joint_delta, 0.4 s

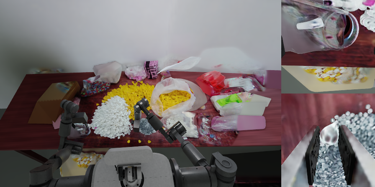R joints 154 -105 -124 -55 26 114 -38, 473 -33 46, 1 1 -100, 98 -19 1, 18. L joints -124 -84 108 -110 -24 140 -29, 475 430 138, -1 0 -100, -1 -100 0, 94. Camera -98 -32 1252, 62 -3 -79, -7 -100 -1

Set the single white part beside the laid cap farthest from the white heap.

R409519574351408586811495
